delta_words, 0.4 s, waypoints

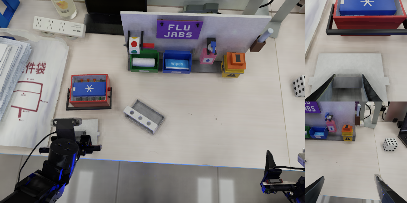R 311 550 55, -3 50 87, 100 -1 3, 83. L -224 731 136, -3 71 70, 100 0 4, 40. Camera 759, 1 95 31, 100 -1 0

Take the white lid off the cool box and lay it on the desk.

R left 1 up 1 tipaway 0 open 1 L down 7 tipaway 1 close 12
